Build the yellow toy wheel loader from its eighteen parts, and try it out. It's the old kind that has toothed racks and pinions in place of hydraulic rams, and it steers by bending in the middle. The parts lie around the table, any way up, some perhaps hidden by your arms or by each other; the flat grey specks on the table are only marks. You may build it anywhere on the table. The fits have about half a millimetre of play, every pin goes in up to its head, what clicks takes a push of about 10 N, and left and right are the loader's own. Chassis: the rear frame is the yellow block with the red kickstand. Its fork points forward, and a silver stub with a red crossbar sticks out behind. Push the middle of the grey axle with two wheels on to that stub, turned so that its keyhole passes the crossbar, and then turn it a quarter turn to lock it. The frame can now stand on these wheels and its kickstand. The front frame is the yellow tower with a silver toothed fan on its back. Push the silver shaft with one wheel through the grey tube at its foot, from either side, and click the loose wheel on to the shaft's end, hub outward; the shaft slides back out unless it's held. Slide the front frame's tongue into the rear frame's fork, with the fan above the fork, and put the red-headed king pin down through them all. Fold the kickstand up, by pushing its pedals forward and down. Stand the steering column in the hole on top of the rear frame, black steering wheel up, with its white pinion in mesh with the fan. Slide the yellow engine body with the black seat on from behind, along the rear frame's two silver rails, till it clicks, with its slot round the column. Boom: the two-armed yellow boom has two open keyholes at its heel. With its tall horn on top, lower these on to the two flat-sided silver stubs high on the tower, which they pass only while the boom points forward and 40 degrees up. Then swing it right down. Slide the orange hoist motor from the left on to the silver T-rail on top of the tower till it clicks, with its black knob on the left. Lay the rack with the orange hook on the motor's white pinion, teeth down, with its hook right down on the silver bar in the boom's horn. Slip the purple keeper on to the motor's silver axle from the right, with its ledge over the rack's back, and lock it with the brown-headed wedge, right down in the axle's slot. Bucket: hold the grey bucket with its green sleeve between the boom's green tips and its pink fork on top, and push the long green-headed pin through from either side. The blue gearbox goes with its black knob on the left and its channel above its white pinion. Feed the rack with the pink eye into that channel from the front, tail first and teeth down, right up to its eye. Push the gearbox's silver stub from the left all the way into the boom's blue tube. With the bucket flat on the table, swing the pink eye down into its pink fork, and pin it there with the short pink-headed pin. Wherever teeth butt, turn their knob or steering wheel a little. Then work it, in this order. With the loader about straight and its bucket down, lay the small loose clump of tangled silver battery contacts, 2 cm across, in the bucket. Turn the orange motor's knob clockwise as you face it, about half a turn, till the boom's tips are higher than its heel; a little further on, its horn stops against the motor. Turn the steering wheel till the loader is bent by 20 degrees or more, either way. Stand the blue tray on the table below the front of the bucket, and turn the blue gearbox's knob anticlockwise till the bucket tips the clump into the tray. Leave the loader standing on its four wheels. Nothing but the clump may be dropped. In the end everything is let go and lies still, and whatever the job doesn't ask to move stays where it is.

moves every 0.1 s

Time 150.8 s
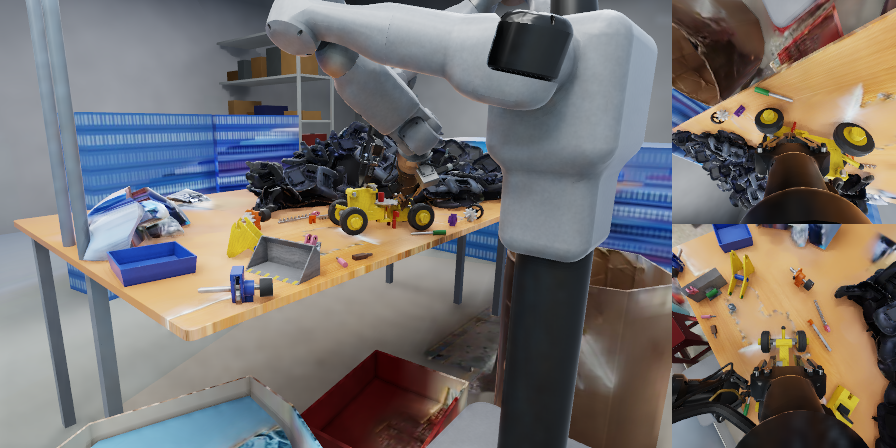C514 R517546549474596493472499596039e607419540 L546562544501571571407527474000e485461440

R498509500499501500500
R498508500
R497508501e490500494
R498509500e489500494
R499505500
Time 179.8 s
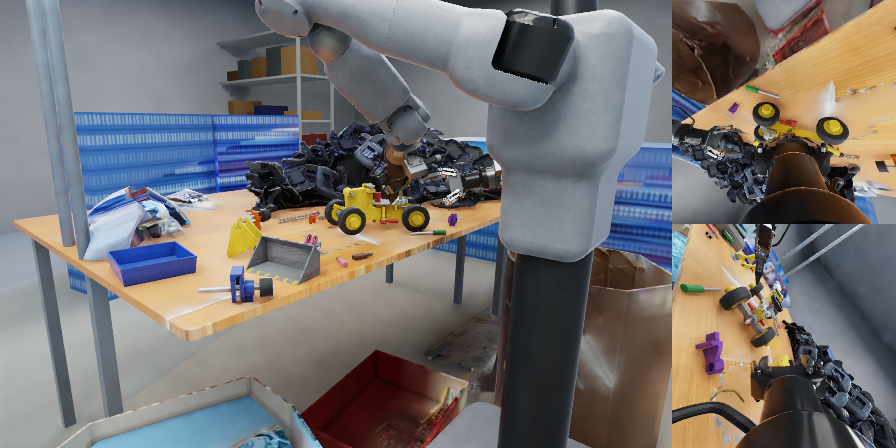C514 R565555584406525522489415552073e696473548 L537557539499571570407525474000e483456428

R502508507483508501500
R502507506483508502500
R501505506484508502500
R500506506484508502500
R500504507483508502500
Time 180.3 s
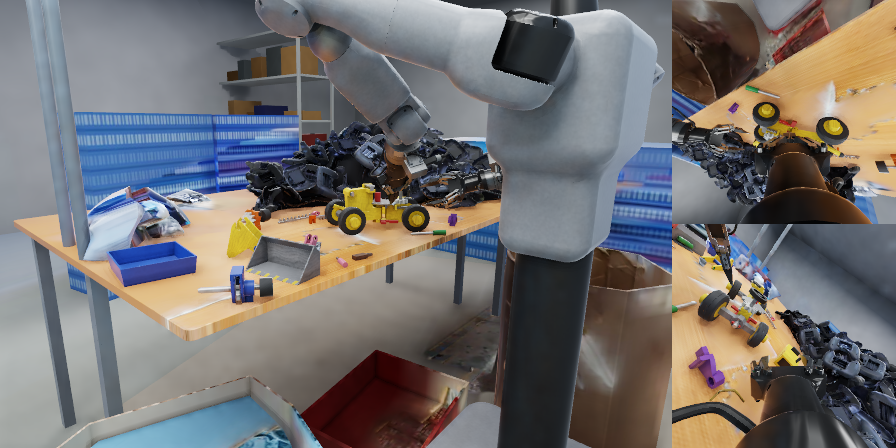C514 R566559589409530528502435576073e696473548 L537557539499571570407525474000e483456428

R499504507483508502500
R498503507484508502500
R498504507484509502500
R498503506484509502500
R498503505484508502500
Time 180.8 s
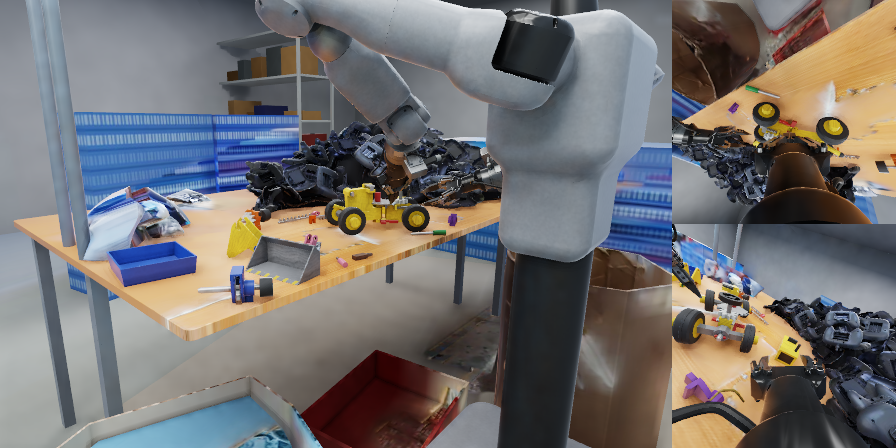C514 R567562593413537533518461590073e696474548 L537557539499571570407525474000e483456428

R497504506484508502500
R496504507484508502500
R495504507484508502500
R496504508484509502500
R493504507485509502500
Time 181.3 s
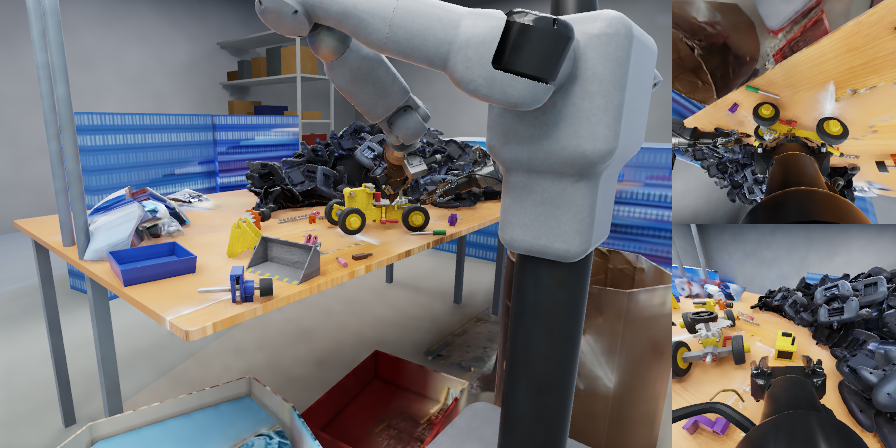C514 R565565596417544534534491594073e695477549 L537557539499571570407525474000e483456428

R491505507485508502500
R487506507492504501500
R486506508
R487506507
R490504507
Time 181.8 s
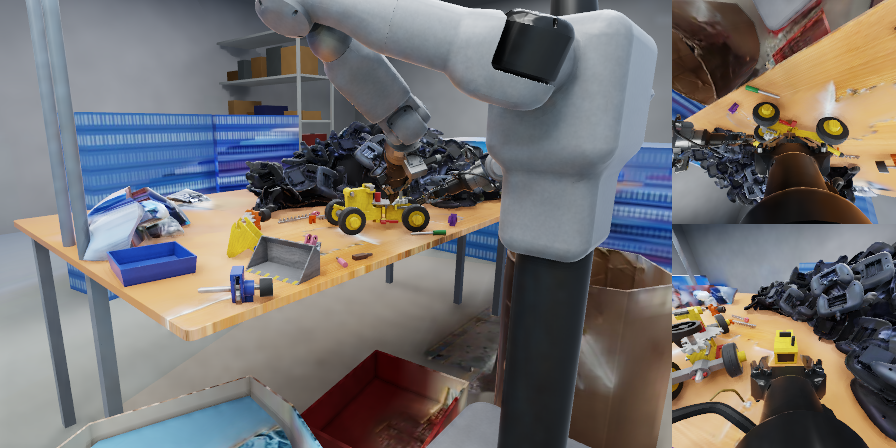C514 R559569599418547533538501592073e693484551 L537557539499571570407525474000e483456428

R492503507
R493503506e499515499
R494503505e499515499
R496505503
R495505503
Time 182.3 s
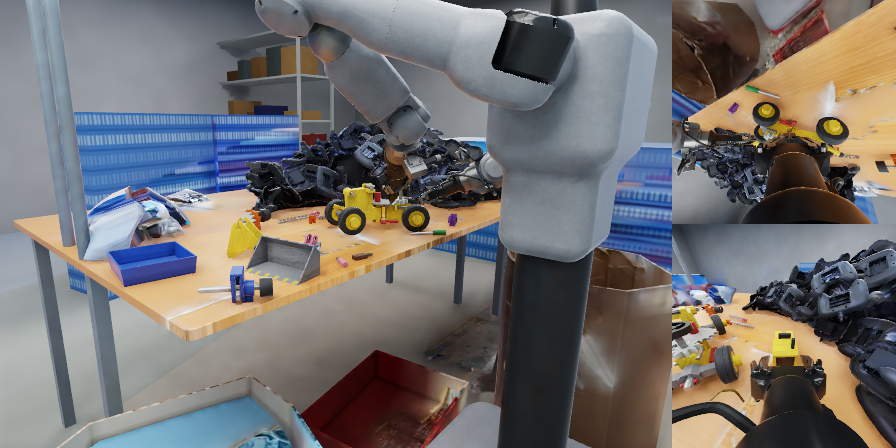C514 R556570600418547534539501592073e692490551 L537557539499571570407525474000e483456428

R495504503
R497501503
R499499503
hold
hold
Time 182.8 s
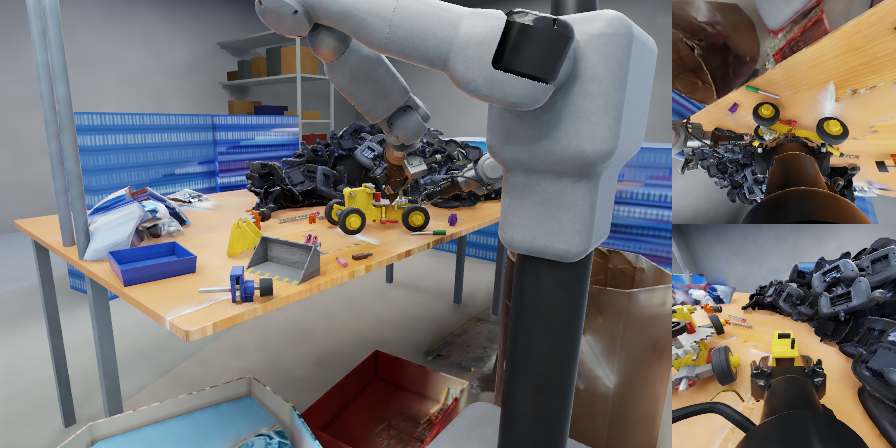C514 R555571601418547534539501592073e692493551 L537557539499571570407525474000e483456428

hold
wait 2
R494503502
R490505503500500501500
R490504503
R495503503
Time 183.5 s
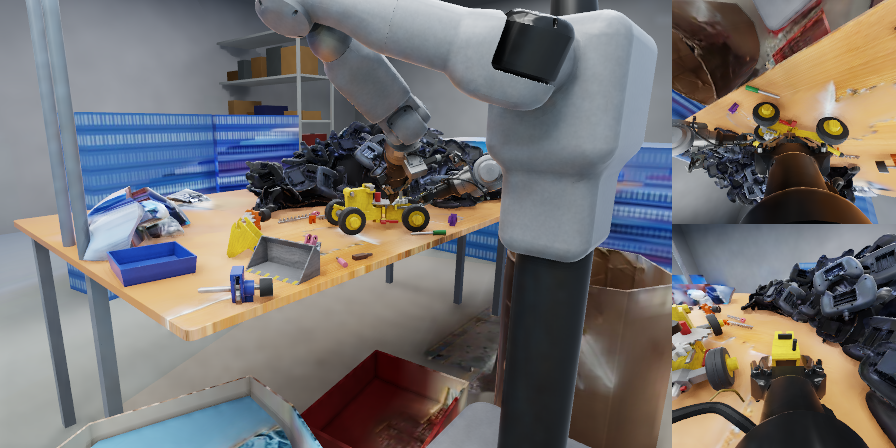C514 R552572602418546534539501592073e690497552 L537557539499571570407525474000e483456428

R496502503
R495503503
R494503503
R494503503
R494503503
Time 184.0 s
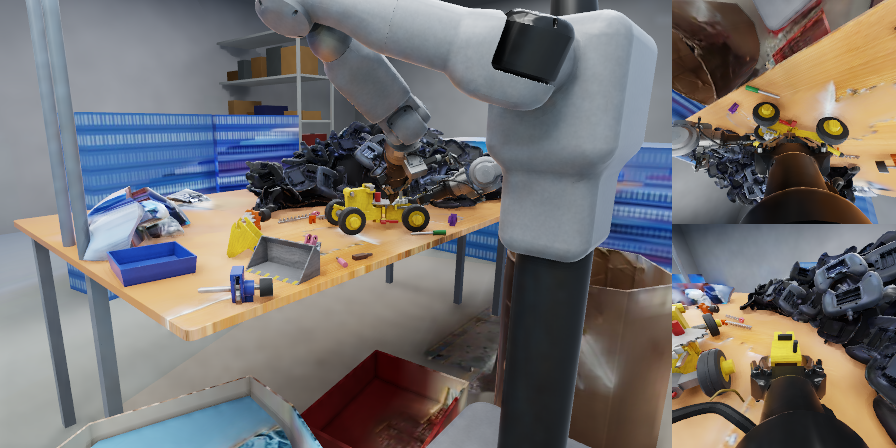C514 R549574603418546534539501592073e689500552 L537557539499571570407525474000e483456428

R496502502
R498501501500500501460
R500500500500500501460
R501501500500500500460
R501501500500500500460
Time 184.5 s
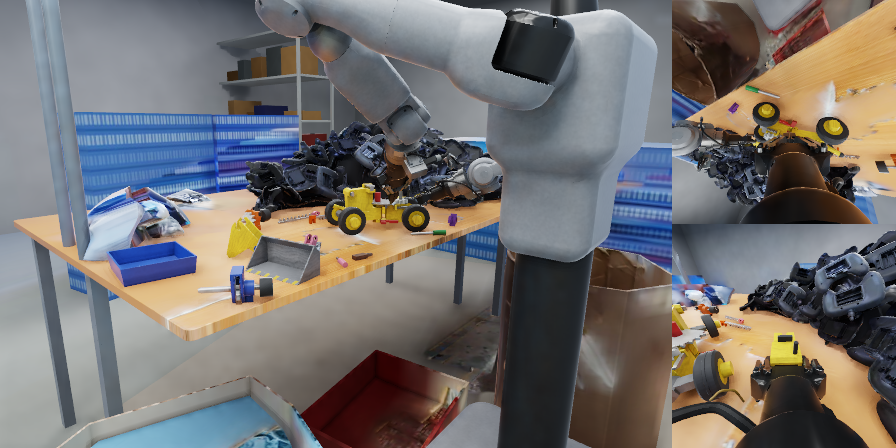C514 R548574604418545534539501592056e688502552 L537557539499571570407525474000e483456428

R501501500500500500460
R501501500500500500460
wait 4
R501497500 L494496500503499504540
R501492500 L489493499505498507540
R500483499 L481489495507496510540
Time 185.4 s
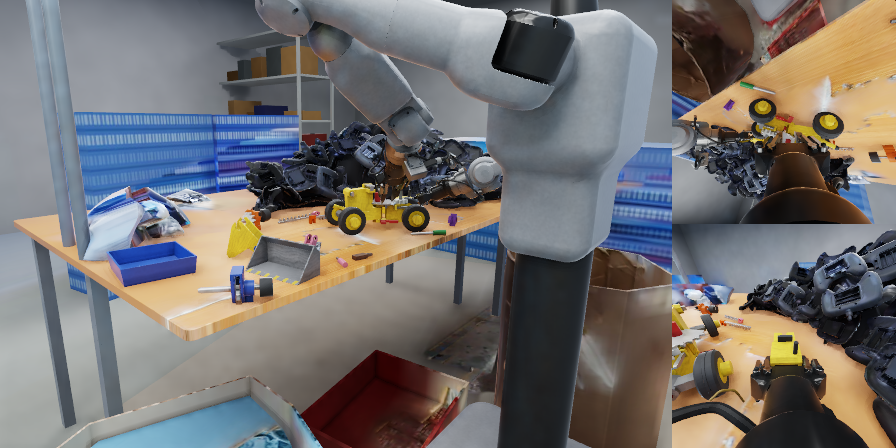C514 R549573604418546534539501592056e689500552 L533554539493567574406520473033e484456428

R497474499 L473484494509495513540
R496464499500499501490 L470484494509495514540
R497459498499498502490 L469485496510495515534
R499460488497494503490 L478497505506497510518
R502465480496490504490 L488510512502499505507
